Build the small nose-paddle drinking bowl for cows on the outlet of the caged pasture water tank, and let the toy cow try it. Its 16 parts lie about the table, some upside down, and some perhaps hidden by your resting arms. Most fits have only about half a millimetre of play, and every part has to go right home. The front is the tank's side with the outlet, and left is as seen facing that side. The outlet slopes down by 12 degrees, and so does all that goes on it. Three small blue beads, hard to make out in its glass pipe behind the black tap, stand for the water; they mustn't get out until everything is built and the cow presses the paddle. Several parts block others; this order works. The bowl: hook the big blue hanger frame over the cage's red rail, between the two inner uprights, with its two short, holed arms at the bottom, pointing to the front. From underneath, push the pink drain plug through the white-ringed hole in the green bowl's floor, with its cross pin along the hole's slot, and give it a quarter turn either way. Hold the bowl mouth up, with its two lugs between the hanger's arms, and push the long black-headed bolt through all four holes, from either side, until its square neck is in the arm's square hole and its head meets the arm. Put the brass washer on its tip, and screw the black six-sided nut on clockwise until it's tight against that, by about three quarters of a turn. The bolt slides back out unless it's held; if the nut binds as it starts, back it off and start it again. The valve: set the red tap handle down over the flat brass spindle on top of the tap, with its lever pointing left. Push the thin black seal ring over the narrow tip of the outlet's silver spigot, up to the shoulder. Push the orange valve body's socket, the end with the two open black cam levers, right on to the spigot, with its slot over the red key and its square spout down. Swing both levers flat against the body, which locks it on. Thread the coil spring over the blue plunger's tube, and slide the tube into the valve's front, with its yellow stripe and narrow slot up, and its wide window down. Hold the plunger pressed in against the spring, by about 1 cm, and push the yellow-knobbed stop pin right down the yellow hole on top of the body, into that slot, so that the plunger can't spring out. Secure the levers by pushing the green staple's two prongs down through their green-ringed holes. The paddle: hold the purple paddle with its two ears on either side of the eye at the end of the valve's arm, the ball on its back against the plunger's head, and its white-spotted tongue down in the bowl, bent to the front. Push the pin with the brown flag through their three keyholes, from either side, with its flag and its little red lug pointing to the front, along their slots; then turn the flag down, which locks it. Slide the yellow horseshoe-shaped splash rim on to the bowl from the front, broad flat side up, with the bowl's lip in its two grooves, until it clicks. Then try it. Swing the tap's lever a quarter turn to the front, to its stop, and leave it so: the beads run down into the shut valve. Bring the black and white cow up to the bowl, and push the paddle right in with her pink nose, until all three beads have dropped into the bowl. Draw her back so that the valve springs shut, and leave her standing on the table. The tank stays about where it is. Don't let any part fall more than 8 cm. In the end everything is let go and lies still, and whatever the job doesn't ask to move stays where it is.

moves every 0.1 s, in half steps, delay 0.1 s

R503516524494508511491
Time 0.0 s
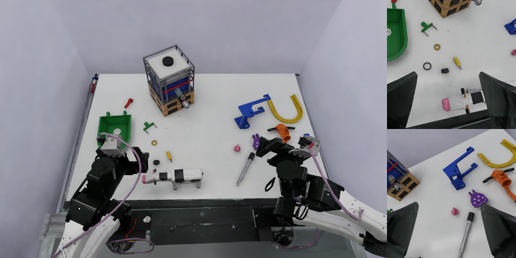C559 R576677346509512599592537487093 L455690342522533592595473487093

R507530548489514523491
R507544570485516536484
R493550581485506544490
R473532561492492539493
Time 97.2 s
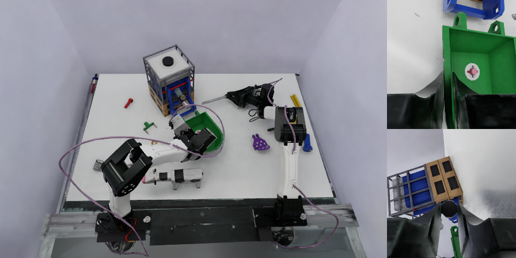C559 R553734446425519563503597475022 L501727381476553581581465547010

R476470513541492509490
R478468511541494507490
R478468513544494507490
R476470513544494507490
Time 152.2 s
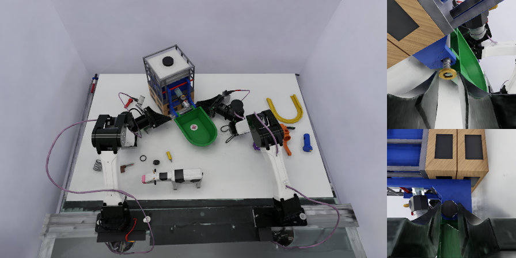C559 R514731428419498558499600503022 L480730407585497552526415454027

hold
hold
hold
hold
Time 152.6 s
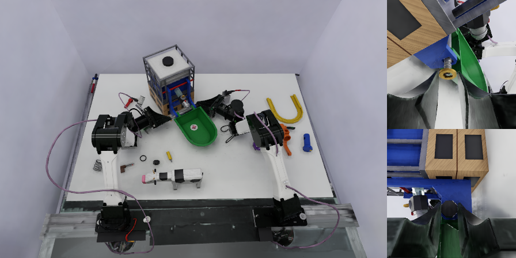C559 R514731428419498558499600503022 L480730407585498552526415455027

hold
L504500499500502500490
L506498499502504502490
L508500500
L511498502500506502490
L507496505
L506494507500502502490
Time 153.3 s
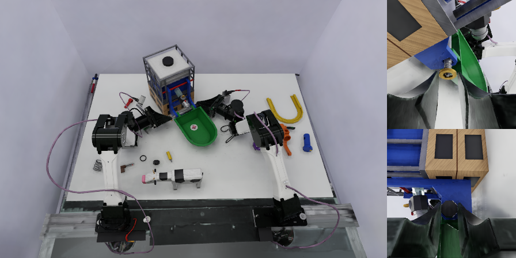C559 R514731428419498558499600503022 L481730407586499552526414455027

L505494503
L507496496
L509496496
L509498496
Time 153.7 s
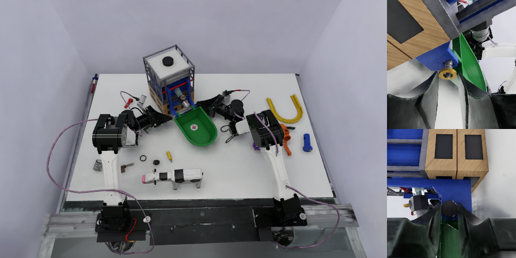C559 R514731428419498558499600503022 L481730408586499552525414457027

L510500498
L510502500
L509502504
L510502508
L510500510
L508496510
L508494508
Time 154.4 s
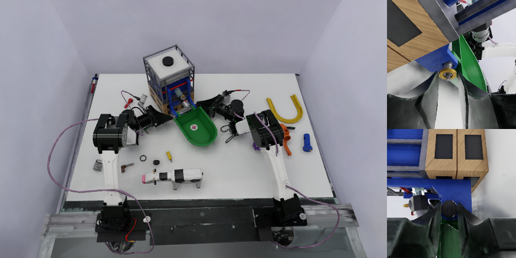C559 R514731428419498558499600503022 L483730408586499551525414456027

L505494505
L507492503
L508492500
L508496498
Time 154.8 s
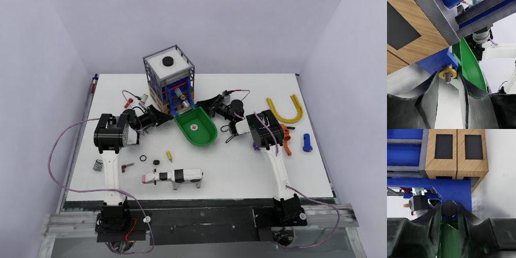C559 R514731428419498558499600503022 L483730409586499551525414456027

L510498498
L510500500
L511502502
L507502505
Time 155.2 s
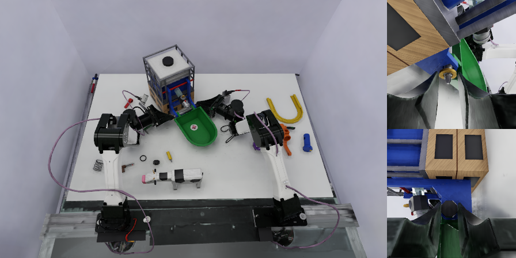C559 R514731428419498558499600503022 L483730409586499551525414456027

L504502507
L506500509
L508498510
L508496508
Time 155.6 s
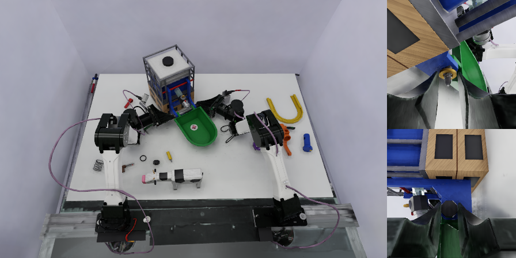C559 R514731428419498558499600503022 L484730409586499551525414456027

L508492507
L509494502
L508492498
L508496498
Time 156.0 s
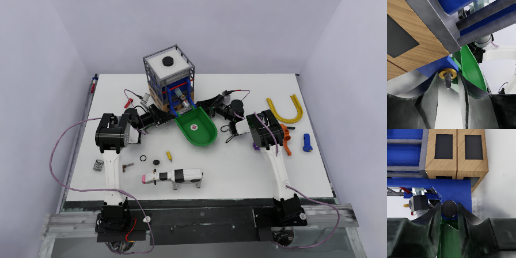C559 R514731428419498558499600503022 L485730410586499551525414456027

L507498496
L503500497
L502504498
L500500498
L500498500
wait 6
L500498498504500501522
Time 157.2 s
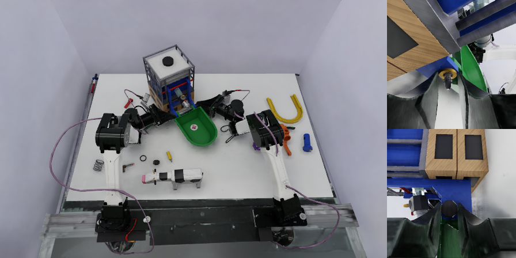C559 R514731428419498558499600503022 L485730410586499551525414456027

L500498500502500500522
L500498498502500500521
hold
hold
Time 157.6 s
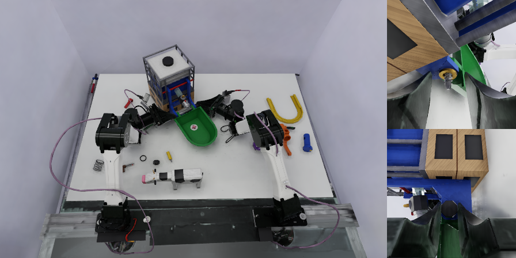C559 R514731428419498558499600503022 L485730410586499551526415455047

hold
hold
L490500492
L482502485500502500500
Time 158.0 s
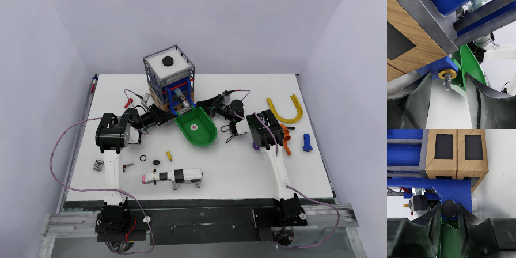C559 R514731428419498558499600503022 L485730410586498551526415454047

L482502485
L480500486
L476498485
L472498484
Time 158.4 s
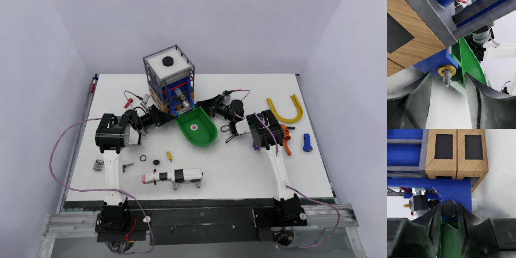C559 R514731428419498558499600503022 L484730408586498551526415454048

L470498484
L472498484
L472498484
L476498485
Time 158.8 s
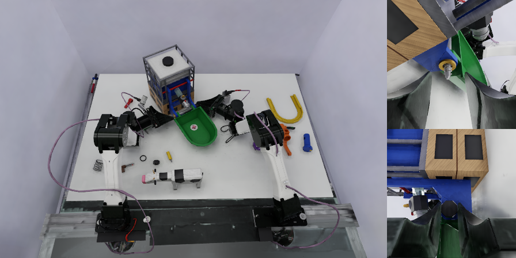C559 R514731428419498558499600503022 L482731407586498551525415454048

L481494490
L489488494
L493488495
L493488495
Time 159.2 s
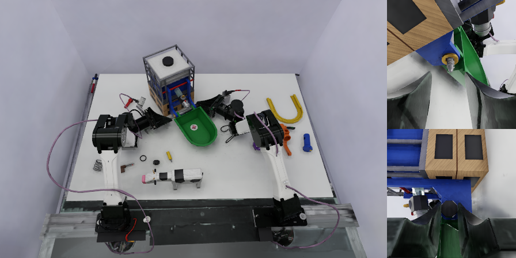C559 R514731428419498558499600503022 L480732406586499551525414455048

L493488497
L494488499
L496488501
L498492500
